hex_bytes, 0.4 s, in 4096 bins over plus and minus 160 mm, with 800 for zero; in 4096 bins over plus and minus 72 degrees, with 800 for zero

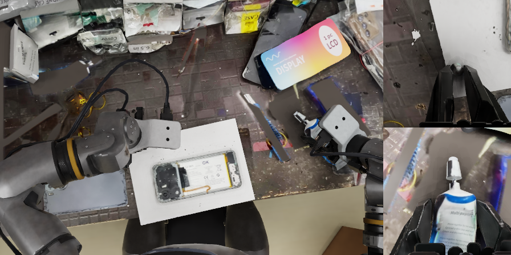R 235 838 135, -49 76 43, 67 1 74, 44. L -102 838 110, 14 99 0, 0 0 -100, 12. Camera 852, -1 99 17, 100 1 0

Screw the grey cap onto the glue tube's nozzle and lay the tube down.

92B79B7107AC84C75FFFF87C80E6B07CA8F1774FFF
